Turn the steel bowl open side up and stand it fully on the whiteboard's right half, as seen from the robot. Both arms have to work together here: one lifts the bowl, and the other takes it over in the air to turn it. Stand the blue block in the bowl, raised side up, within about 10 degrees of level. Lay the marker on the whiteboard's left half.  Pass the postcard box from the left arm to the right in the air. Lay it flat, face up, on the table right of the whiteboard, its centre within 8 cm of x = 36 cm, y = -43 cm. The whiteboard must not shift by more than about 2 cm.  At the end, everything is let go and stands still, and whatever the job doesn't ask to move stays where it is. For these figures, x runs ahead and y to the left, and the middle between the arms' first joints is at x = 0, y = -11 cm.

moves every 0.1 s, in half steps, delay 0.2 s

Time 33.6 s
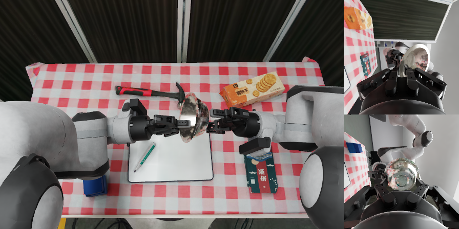C567 R514656312406467501533406499085e563578253 L506666312598480499480402501009e433576252

R601532496497500482500 L492538496501500539491
R614534496499500468500 L490550490501500559491
R614528493499498444500 L489558481500502574491
R608520492498498422500 L488558477500504584491
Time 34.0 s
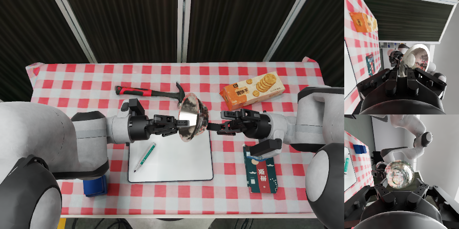C567 R524659311404471502529404499085e565578252 L505671313599489501489401501009e433575250

R602504490497500408500 L486560473500504592491
R595488487498500400500 L481566474499504597491
R588482485498502400500 L479570475500504599491
R580484481499504404500 L481574477500504599491
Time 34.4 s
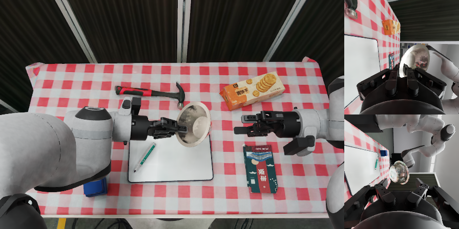C567 R542665310400507500493400500085e566572243 L503682312595531502531405503009e436568239

R571494475498506412500 L484578482502504588491
R566504472498506420500 L486582488503504575491
R553510474498506437500 L488588494503504552491
R538512477499504451500 L488594501502504536491
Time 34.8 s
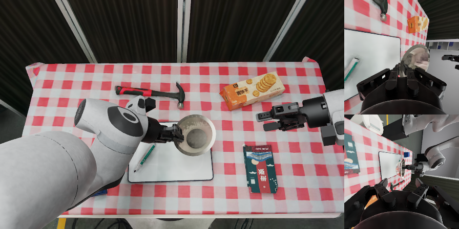C567 R557662309419559499441419499085e562561221 L501695309565576501576435504009e440564231

R520512483499504471500 L489588505501506522491
R508514487498504484500 L493578510499506516491
R502514489499504491500 L500552517501506509491
R502514489497504492500 L507530522505506506491
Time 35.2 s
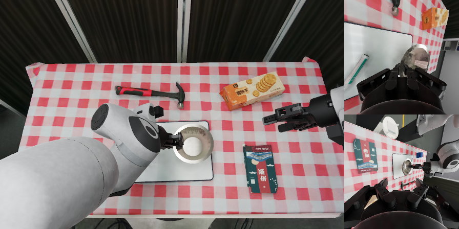C567 R562661308431573500428431498085e561559212 L498706306555584501583445506010e444566233

R503512490498504494500 L509514526508508504491
R501510492498504494500 L511508525507508502491
R500506493498504497500 L509506523507508502491
R500500493 L508508521507508502491
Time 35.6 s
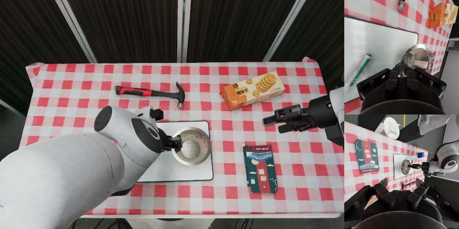C567 R562663307432574500426432499085e561559212 L498709306554584500584446506010e446568236

R501496494 L507510517505506504491
R502496496 L504510512502504503491
R502498499 L502510506
L498506504
